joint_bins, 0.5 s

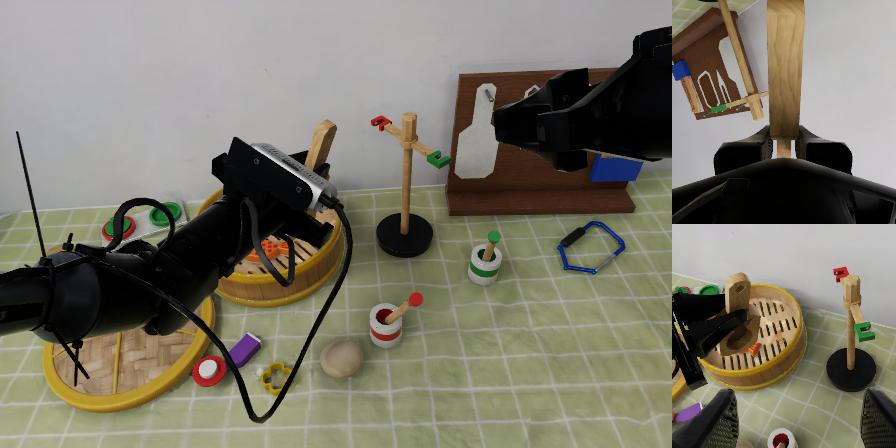R joints 29 65 -66 3 35 9, 310 -113 350, 73 47 -50, 46 -87 -14, 51. L joints -20 101 -49 17 -42 2, 443 66 214, 82 -55 -12, 56 78 27, 19. Camera 18 20 539, 71 4 -70, -1 -100 -7

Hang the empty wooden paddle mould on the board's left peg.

128 128 128 128 128 128 127 108 120 120 161 128 71 18
